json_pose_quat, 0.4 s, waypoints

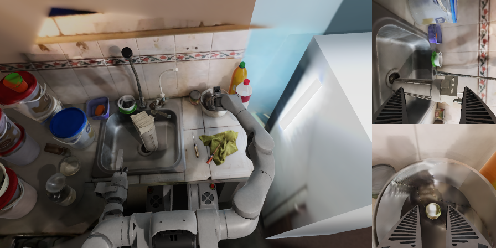R 769 -249 40, 56 -1 -83, 0 -100 1, 55. L 367 267 166, 94 1 -35, 35 -3 94, 118. Camera -94 -47 1230, 52 -1 -85, -6 -100 -2
{"right": {"position": [0.769, -0.249, 0.040], "rotation": [0.005, 0.955, 0.000, 0.295], "gripper": 0.055}, "left": {"position": [0.367, 0.267, 0.166], "rotation": [0.395, 0.585, 0.575, 0.414], "gripper": 0.118}}

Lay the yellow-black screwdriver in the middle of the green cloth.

{"right": {"position": [0.735, -0.248, 0.137], "rotation": [0.003, 0.956, 0.000, 0.294], "gripper": 0.056}}
